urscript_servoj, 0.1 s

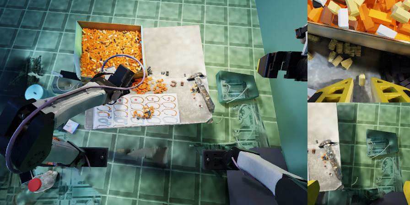R joints -12 77 98 -82 -6 -10, 278 -352 317, 49 -1 -87, -1 -100 0, 94. L joints -33 99 51 -27 -21 -53, 308 180 25, 40 17 -90, 39 -92 0, 20. Camera 60 -4 725, 25 2 -97, 2 -100 -1
servoj([-0.2151, 1.3414, 1.7045, -1.4321, -0.1016, -0.1788]) # right
rq_move(0) # right
servoj([-0.5775, 1.7241, 0.8933, -0.4772, -0.3676, -0.9254]) # left
rq_move(202) # left

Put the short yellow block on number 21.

servoj([-0.5655, 1.7319, 0.8766, -0.4462, -0.3650, -0.9134]) # left
rq_move(200) # left
